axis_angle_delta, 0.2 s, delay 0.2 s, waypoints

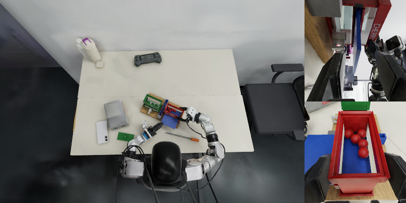R 327 -103 107, 36 84 -41, 92 -39 0, 58. L 261 7 75, 60 -80 1, 2 3 100, 33. Camera 36 51 1104, 34 2 -94, 3 -100 -1

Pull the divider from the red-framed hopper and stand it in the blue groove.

right gripper: 1.8
left position: 1.6 -1.8 -0.4; rotation: 0.74 0.32 -0.59 1.6; gripper: 3.4
